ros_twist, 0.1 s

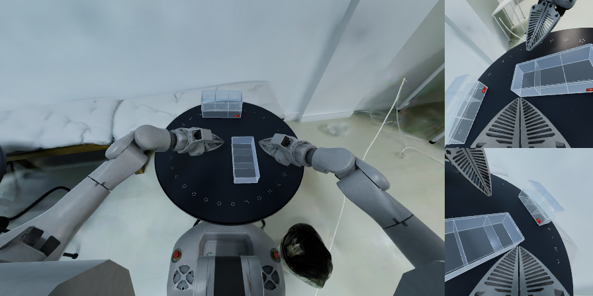R 517 -149 86, 68 42 -60, 73 -49 48, 0. L 522 30 86, 46 -64 -61, -86 -16 -48, 0. Base. Head 0 54. Camera 48 24 685, 59 0 -80, 0 -100 1

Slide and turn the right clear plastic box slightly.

right_twist: {linear: {x: -0.040, y: -0.025, z: 0.005}, angular: {x: 0.04, y: -0.04, z: -0.04}}
right_gripper: {position: 0.000}
left_twist: {linear: {x: -0.051, y: -0.032, z: -0.007}, angular: {x: -0.01, y: 0.03, z: -0.08}}
left_gripper: {position: 0.000}
cmd_vel: {linear: {x: 0.000, y: 0.000}, angular: {z: 0.00}}
head: {pan: 0.00, tilt: 0.00}
